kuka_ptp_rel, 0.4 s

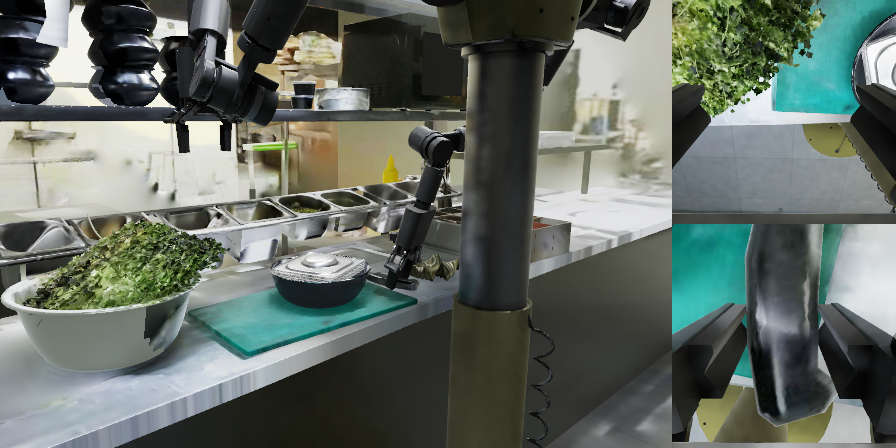R joints -66 103 13 -63 4 74 65, 277 -11 52, 30 6 -95, 21 -98 0, 42. L joints -126 -79 112 -112 -33 139 -40, 407 420 375, 0 0 -100, 3 -100 0, 78. Camera -590 922 444, 75 -63 -19, -65 -76 0

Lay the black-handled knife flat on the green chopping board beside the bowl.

R: PTP_REL {A1 -0.93, A2 2.51, A3 0.56, A4 6.94, A5 -1.60, A6 -4.67, A7 -0.21}
R: GRIP(19.2)
